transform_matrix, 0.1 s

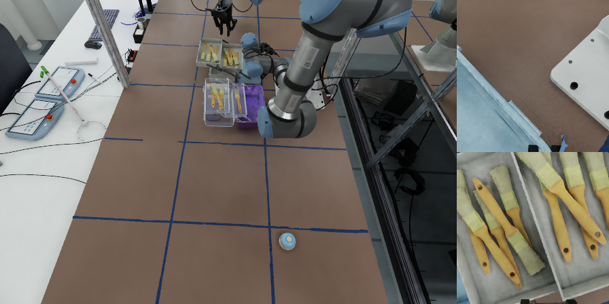R 426 -278 174, 0 0 -100, 94 -35 0, 39. L 208 -54 56, -32 -30 -90, -69 72 0, 16. Camera 380 1118 1009, 0 -56 -83, -100 -3 2
right matrix: 0.347 0.938 0.000 0.426 0.938 -0.347 0.002 -0.278 0.002 -0.001 -1.000 0.174; gripper: 0.039
left matrix: -0.651 -0.689 -0.317 0.208 -0.619 0.724 -0.304 -0.054 0.439 -0.001 -0.898 0.056; gripper: 0.016

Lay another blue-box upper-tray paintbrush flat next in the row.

right matrix: -0.093 0.996 -0.001 0.467 0.996 0.093 0.002 -0.185 0.002 -0.001 -1.000 0.173; gripper: 0.038
left matrix: -0.651 -0.689 -0.317 0.208 -0.619 0.724 -0.304 -0.054 0.439 -0.002 -0.898 0.056; gripper: 0.000
